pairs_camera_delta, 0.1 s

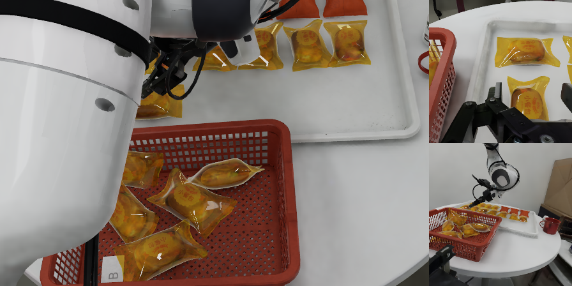R -121 -105 1110, -71 49 51, -3 -75 66, 73. Camera 855, -12 -64 -76

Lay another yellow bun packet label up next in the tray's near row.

position x=+2 y=+4 z=-14 rotation rx=-0.1 ry=+20.9 rz=-14.2 grip=-1
